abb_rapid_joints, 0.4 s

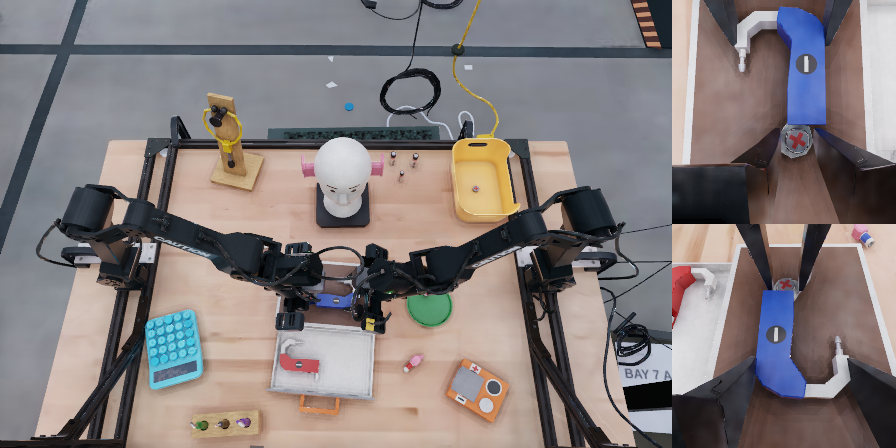R joints 9 102 46 10 9 10, -41 -33 59, 5 71 -71, 100 -7 -1, 64. L joints -7 104 63 -24 -2 -3, -48 51 64, -3 -43 -90, -100 7 0, 23. Camera -308 -17 1031, 40 2 -91, 1 -100 -1
T_ROB_R: MoveAbsJ [8.9,101.8,46.3,9.7,8.9,10.0], vmax, fine, tool0;
T_ROB_R: g_MoveTo 64.1;
T_ROB_L: MoveAbsJ [-6.8,104.5,63.2,-23.5,-1.6,-3.2], vmax, fine, tool0;
T_ROB_L: g_MoveTo 22.6;

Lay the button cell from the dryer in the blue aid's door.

T_ROB_R: g_MoveTo 23.5;
T_ROB_L: MoveAbsJ [-5.6,101.4,62.2,-23.1,-1.3,-2.0], vmax, fine, tool0;
T_ROB_L: g_MoveTo 19.9;
